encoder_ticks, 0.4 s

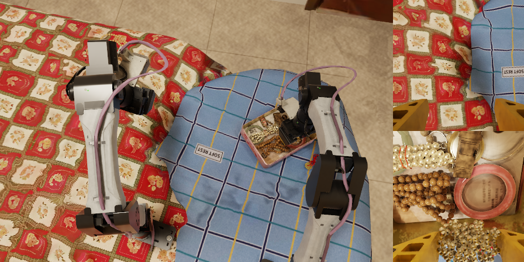R joints 14 127 106 -71 1 -31, 411 -128 83, -2 -2 -100, 71 -71 0, 51. L joints 24 80 103 -86 12 22, 271 311 322, 48 -2 -88, -2 -100 1, 58. Camera -68 33 1070, 37 13 -92, 32 -95 0
2209,3493,3259,1242,2057,1698,51,2318,2960,3217,1064,2184,2295,58

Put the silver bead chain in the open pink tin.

2206,3498,3264,1249,2053,1692,47,2318,2960,3217,1064,2184,2295,58
